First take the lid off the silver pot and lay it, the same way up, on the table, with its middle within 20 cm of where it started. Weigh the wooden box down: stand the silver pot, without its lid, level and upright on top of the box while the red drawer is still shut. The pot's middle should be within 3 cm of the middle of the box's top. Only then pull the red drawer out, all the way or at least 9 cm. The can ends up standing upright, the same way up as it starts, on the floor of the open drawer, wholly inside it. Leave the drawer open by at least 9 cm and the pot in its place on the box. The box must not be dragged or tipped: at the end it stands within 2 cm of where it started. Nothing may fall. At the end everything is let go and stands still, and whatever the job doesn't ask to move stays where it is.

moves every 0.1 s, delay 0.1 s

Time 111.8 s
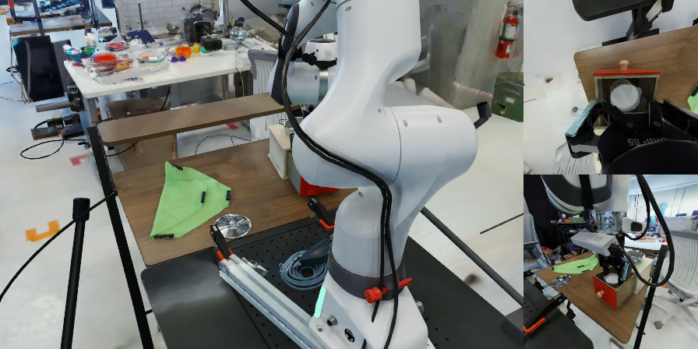C532 R536675530500600500404500473065e536526450

R500507504
R500505504
R500504503
R500504503
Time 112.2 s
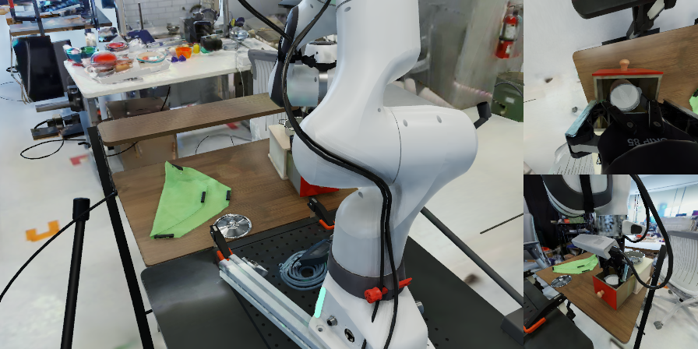C532 R536677530500600500404500473065e536527451

R500504503
R501503503
R501503502
hold
hold
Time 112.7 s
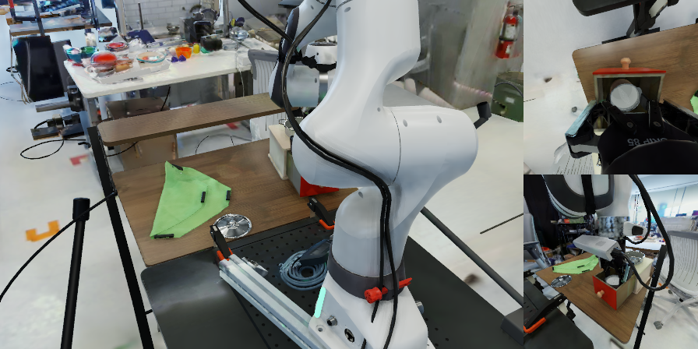C532 R536678531500600500404500473065e537527451

hold
hold
hold
R500499499500500500514
R500499499500500500506
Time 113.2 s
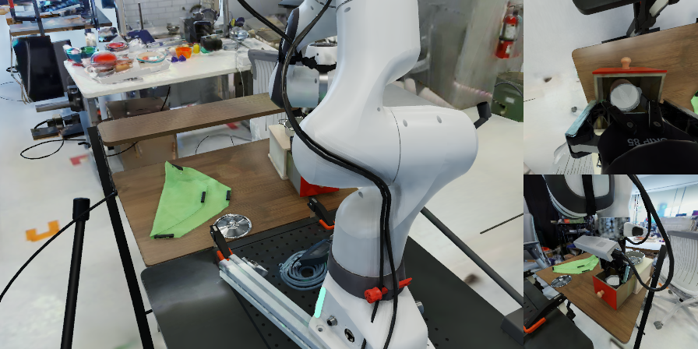C532 R536678531500600500404500473065e537528452

R500499499500500500506
hold
hold
hold
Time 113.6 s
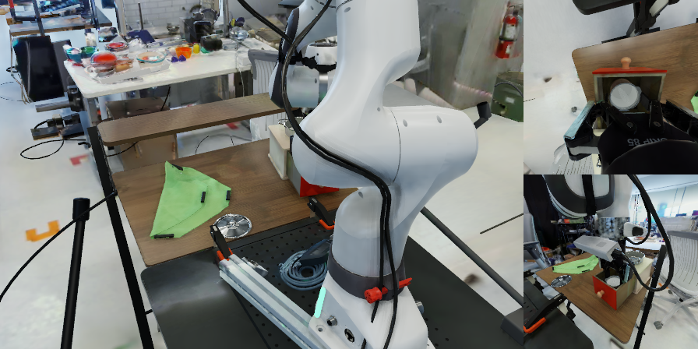C532 R536678531500600500404500473071e537528452

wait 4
R500492496
R500485493
R500475493
R500466492
R500459491
R501454489
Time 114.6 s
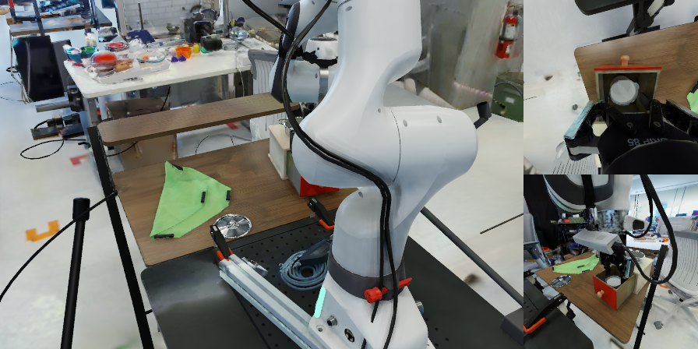C532 R536673532499600502404500473071e537525449

R501445488
R502437487
R504439487497499498500
R505444486498499498500
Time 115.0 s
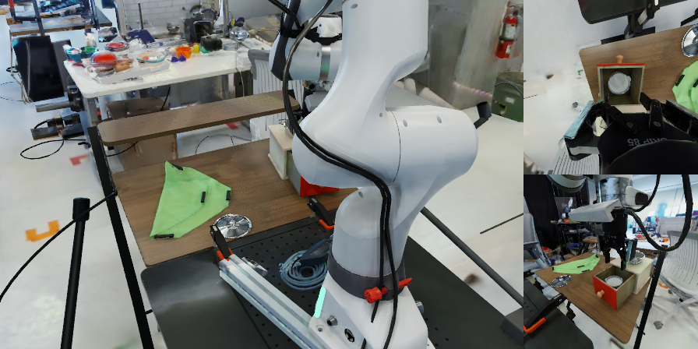C532 R535658533497600502404498473071e538518441

R506457486498499497519
R506469486497499497519
R507483486497500496517
R507492488497500496508
